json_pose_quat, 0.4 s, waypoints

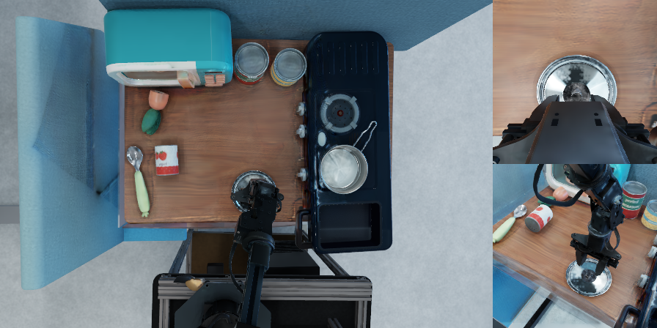R 264 -49 42, 0 0 -100, 5 -100 0, 31. Camera 348 19 743, -3 -7 -100, 6 -100 6
{"arm": {"position": [0.264, -0.049, 0.042], "rotation": [0.000, 1.000, 0.024, 0.002], "gripper": 0.031}}

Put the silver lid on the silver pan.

{"arm": {"position": [0.264, -0.048, 0.015], "rotation": [-0.003, 1.000, 0.023, -0.007], "gripper": 0.032}}
